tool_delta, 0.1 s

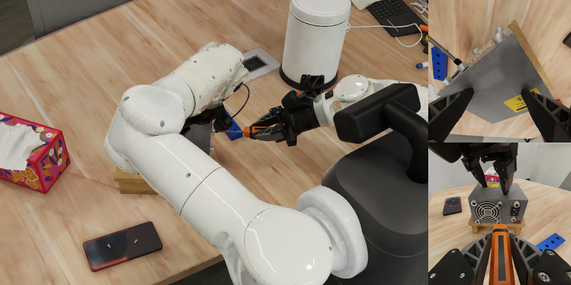R 105 930 937, -89 45 4, 2 -4 100, 24. L -56 908 926, -29 92 25, -65 0 -76, 75. Camera 1072, 0 72 70, 100 -1 0

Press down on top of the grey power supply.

R501502500514501528476 L511503508499503501499
